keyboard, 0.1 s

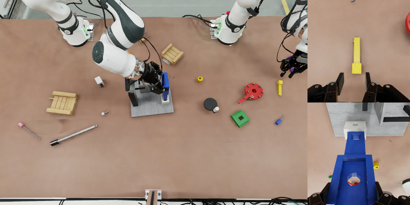R 41 697 357, 64 76 6, -11 1 99, 77. L 771 868 484, -8 91 -41, -98 0 20, 44. Camera 932, -2 94 34, 100 2 0

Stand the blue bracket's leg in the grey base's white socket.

R> d1 r6 x40 L> x1
